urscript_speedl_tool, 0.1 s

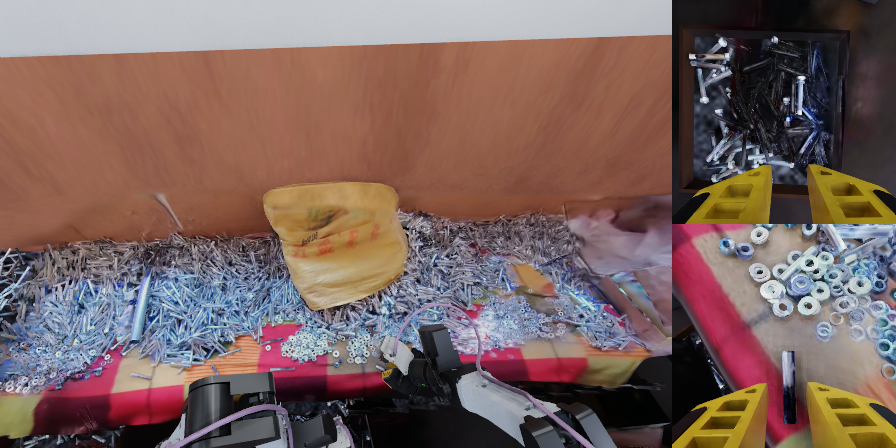R 140 847 297, -58 75 32, 48 0 88, 23. L -30 996 157, 37 92 10, 25 0 -97, 20. Camera 1189, 1 73 69, 100 -1 0

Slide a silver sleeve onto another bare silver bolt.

speedl(in_tool([0.000, 0.000, 0.000, 0.00, 0.00, 0.00]), a=5) # right
rq_move(193) # right
speedl(in_tool([0.031, -0.032, -0.206, 0.01, -0.09, 0.05]), a=5) # left
rq_move(199) # left
